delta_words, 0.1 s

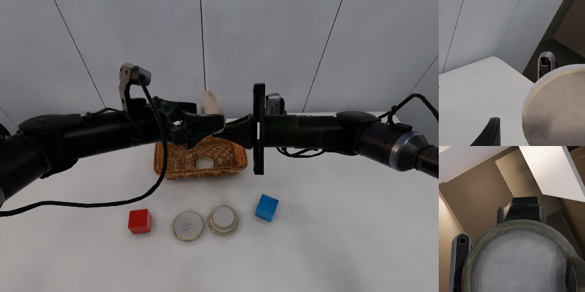R 1 324 306, -99 12 12, 5 88 -48, 2. L -31 288 312, 87 20 45, 49 -43 -76, 98. Camera 688, 0 77 64, 100 0 0

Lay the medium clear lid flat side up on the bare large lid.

R right 0 tipaway 0 close 2 L right 9 up 1 away 2 tipaway 1 cw 1 tipright 1 open 1
